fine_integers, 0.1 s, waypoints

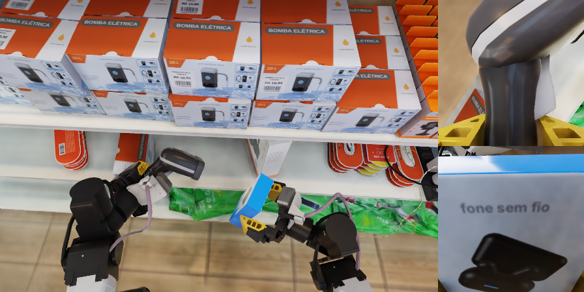R 239 -29 137, 41 91 1, 91 -41 -8, 75. L 297 217 135, 85 -30 -43, -52 -58 -63, 34. Camera 49 35 756, 47 3 -88, 6 -100 0
23855,-2881,13715,-15293,-8996,-14648,7534,29679,21667,13462,-21091,13039,-15330,3396

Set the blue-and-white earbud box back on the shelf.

27719,-637,12715,-17081,-8278,-15499,3526,30532,30022,15813,-19602,9188,-13791,0
